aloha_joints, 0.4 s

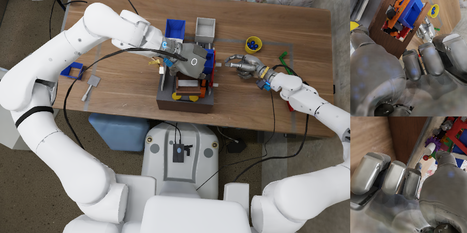R joints 23 -70 -121 -94 76 12 13, 552 -155 135, -12 96 -25, -68 10 72, 35, tips -63 -138 237, -60 -183 237, -29 -143 139, -8 -144 134, 11 -149 126. L joints -28 57 67 -114 21 -57 -36, 415 28 343, 44 6 -89, 6 -100 -3, 80, tips -76 123 221, -78 220 221, -33 153 124, -12 156 120, 8 161 112. Camera 107 43 1037, 20 2 -98, 8 -100 0
[-0.486, 0.988, 1.170, -1.998, 0.362, -0.989, -0.620, 0.84, -0.076, 0.123, 0.221, -0.078, 0.220, 0.221, -0.033, 0.153, 0.124, -0.012, 0.156, 0.120, 0.008, 0.161, 0.112, 0.404, -1.226, -2.109, -1.646, 1.321, 0.208, 0.224, 0.37, -0.063, -0.138, 0.237, -0.060, -0.183, 0.237, -0.029, -0.143, 0.139, -0.008, -0.144, 0.134, 0.011, -0.149, 0.126]

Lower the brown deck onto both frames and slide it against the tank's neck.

[-0.399, 0.867, 1.155, -1.996, 0.439, -0.966, -0.619, 0.38, -0.076, 0.123, 0.221, -0.077, 0.220, 0.221, -0.033, 0.153, 0.124, -0.012, 0.156, 0.120, 0.008, 0.161, 0.112, 0.404, -1.226, -2.109, -1.646, 1.321, 0.208, 0.224, 0.40, -0.063, -0.138, 0.237, -0.060, -0.183, 0.237, -0.029, -0.143, 0.139, -0.008, -0.144, 0.134, 0.011, -0.149, 0.126]
